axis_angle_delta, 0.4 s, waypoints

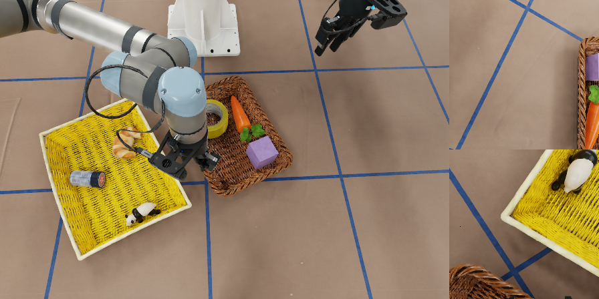R 580 -38 108, 0 -1 -100, -54 -84 1, 54. L 335 322 238, 10 -21 -97, 42 -87 24, 56. Camera 872 2 803, -42 5 -90, 7 100 3

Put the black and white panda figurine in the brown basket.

right position: 8.7 -11.8 0.4; rotation: 0.02 0.00 -1.00 28.1; gripper: 5.4
left position: 0.0 0.0 0.0; gripper: 5.5
